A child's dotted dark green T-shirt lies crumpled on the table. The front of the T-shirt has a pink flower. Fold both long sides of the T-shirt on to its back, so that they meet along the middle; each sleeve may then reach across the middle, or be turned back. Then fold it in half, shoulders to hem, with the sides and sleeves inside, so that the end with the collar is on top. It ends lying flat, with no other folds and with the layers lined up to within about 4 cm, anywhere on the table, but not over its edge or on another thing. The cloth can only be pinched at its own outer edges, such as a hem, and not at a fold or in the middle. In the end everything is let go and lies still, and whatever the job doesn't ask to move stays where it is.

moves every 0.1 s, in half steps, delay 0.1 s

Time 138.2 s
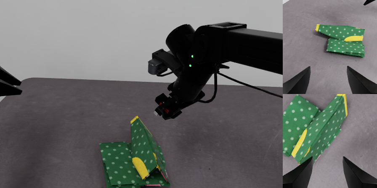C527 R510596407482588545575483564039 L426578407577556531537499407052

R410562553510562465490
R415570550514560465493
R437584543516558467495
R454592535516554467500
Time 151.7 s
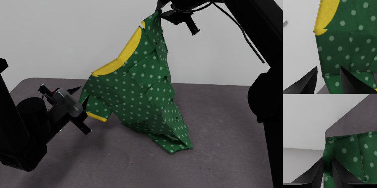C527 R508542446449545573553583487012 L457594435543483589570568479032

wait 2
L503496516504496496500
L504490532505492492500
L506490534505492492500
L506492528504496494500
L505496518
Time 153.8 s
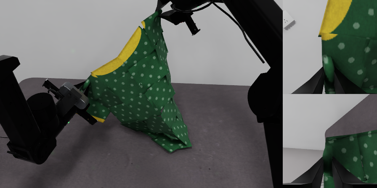C527 R508542446449545573553583487012 L458591443538477590574565486013

R542482495505528514490 L506442500491490521490
R558460492509538519490 L508420497488486529490
R563446489512544523490 L508424497482484535490
R563452487510548525490 L510420493481484539490
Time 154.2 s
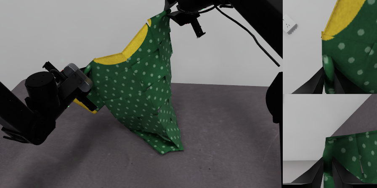C527 R517539445461539584542588479012 L459575442534487593566574487013

R563458483508550526490 L511414489479482542490
R558458476508550526490 L511410481481482541490
R556460468508550526490 L510410473481482541490
R551464458508550526490 L510412465483484539490
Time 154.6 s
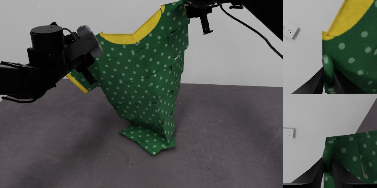C527 R526533441481532593524593473012 L462558440526502596550585485012

R549468452508550526490 L509410459483484539490
R542474441506548526490 L506414447485482539490
R537478429506548524490 L506418437485480541490
R532486413503544520490 L503430424485482539490
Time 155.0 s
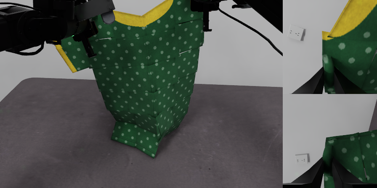C527 R533527430509525596499597475012 L466536429512517598529594480012

R529492404503540518490 L498438414485484537490
R523496398497524512490 L493454408484492523490
R516500395492510507490 L489468405483498509490
R511504399486498503490 L487482407482506499490
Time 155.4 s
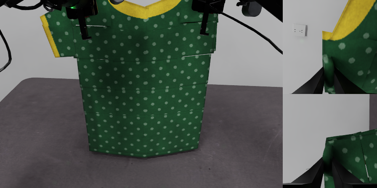C527 R535525412521526594487596477012 L467525412505528596514595472012

R509504407482494501490 L488488411484510497490
R510506415484492501490 L488494421490510495490
R510510419488492499490 L489496427494510494490
R509508427494492498490 L487496435500508494490
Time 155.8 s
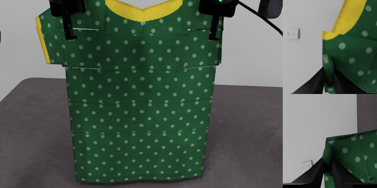C527 R534524397515533593486594469012 L467524397512535593513592464012

R511504435498492500490 L486494439502504494490
R512504441500494500490 L486494447506502494490
R512504447502494500490 L489498453506502494490
R511506453502494500490 L489496459508502493490
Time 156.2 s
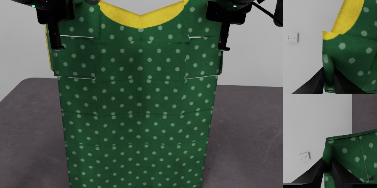C527 R533524384506534594486593467012 L466524384518534592512593464012

R513504455502494502490 L487496461508502493490
R513504461504494500490 L487496465508500493490
R514504465504496500490 L488496469508500493490
R515502479 L489496485506498496490
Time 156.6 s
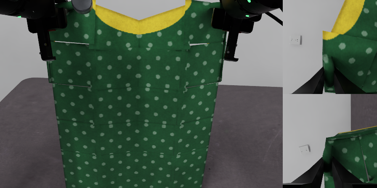C527 R532525376499532595485594468012 L465524376521529593512594468012

R515500491 L492496497
R516498497 L494494500
R514500499 L496494500
R514500499 L494494500
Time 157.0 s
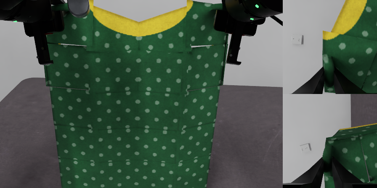C527 R532525375499532595485594468012 L465524376521529594513594469012

R514498499 L494494500
R512498499 L496496500
R506500500
hold
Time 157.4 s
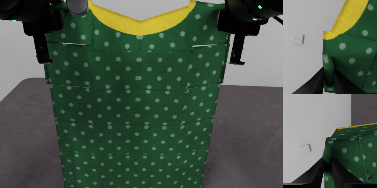C527 R534525375500532595486594469012 L464524376520528594513594469012

hold
hold
hold
hold
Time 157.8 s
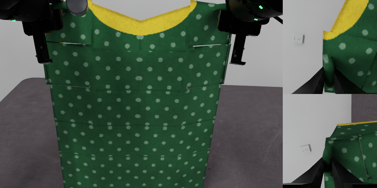C527 R534525375500531595486594469012 L464524376520528594514594469012

hold
hold
hold
hold
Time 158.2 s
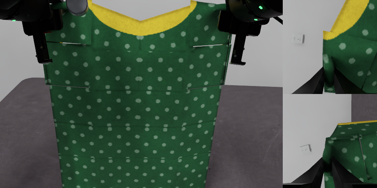C527 R534525375500531595486594469012 L464524376520528594514594469012

hold
hold
hold
hold
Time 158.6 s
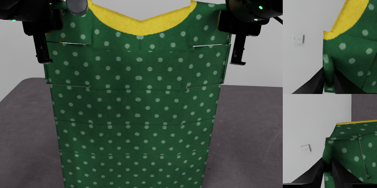C527 R534525375500531595486594469012 L464524376520528594514594469012

hold
hold
hold
hold
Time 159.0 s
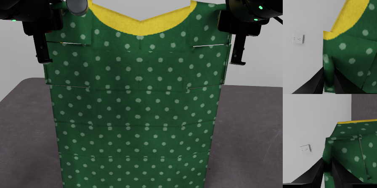C527 R534525375500531595486594469012 L464524376520528594514594469012

hold
hold
hold
hold
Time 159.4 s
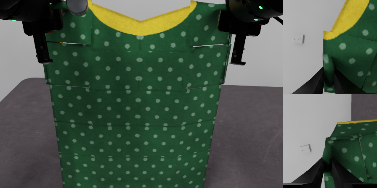C527 R534525375500531595486594469012 L464524376520528594514594469012

hold
hold
hold
hold
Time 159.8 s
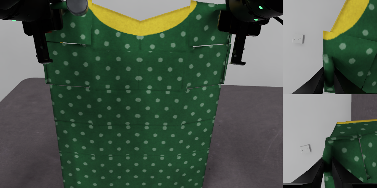C527 R534525375500531595486594469012 L464524376520528594514594469012

hold
hold
hold
hold
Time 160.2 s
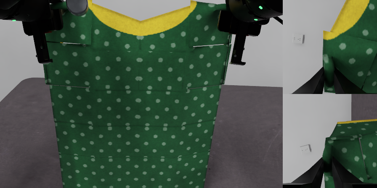C527 R534525375500531595486594469012 L464524376520528594514594469012

hold
hold
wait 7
R501518510492502499490 L501522512486498501490
R501538518482506497490 L502546524474496504490
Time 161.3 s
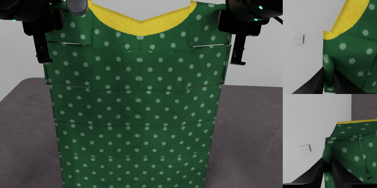C527 R534525375501532595486594469012 L464524376520528594514594469012

R498554528482508497490 L507564536474496504490
R497564536486510497490 L509568541482498503490
R494566551494514496490 L514568555492498503490
R494566561498516494490 L517566567496496504490
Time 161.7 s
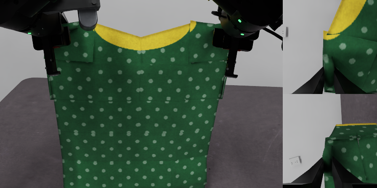C527 R536536382511541591486591461012 L463536384513541590514590458012

R495568569499520492490 L520566577498496506490
R495568571497524492490 L520568583498496506490
R495568575497524492490 L518568585498496504490
R499570574497524492490 L518568587496496504490
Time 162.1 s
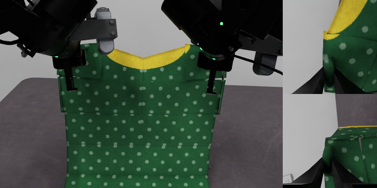C527 R536553396530542586485591461012 L464553401504543590512589457012

R501570576500522494490 L520572585
R501574576498518494490 L520574583496500502490
R502576578496514494490 L520574583496502500490
R500578580496510496490 L518576583496502500490
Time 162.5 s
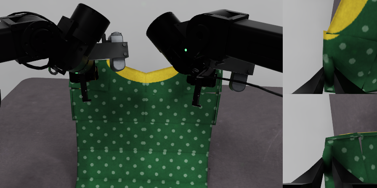C527 R537566409542542580484591461012 L466566416499546589511588455012

R496580581494508496490 L518576581494502500490
R496582583494506498490 L518576579494502500490
R498582582494502498490 L518580579494504498490
R498582582494500498490 L518580581494504498490
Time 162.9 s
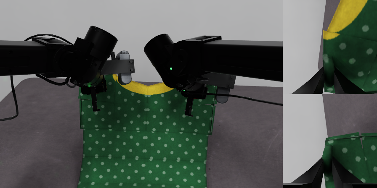C527 R539582424549544575484589458012 L467582431497550587511587451012

R498580582492498501490 L518576579494504498490
R498578580492498501490 L516572577494506498490
R497564572494498502490 L515562571496506498490
R495556565496496502490 L515554563496506498490
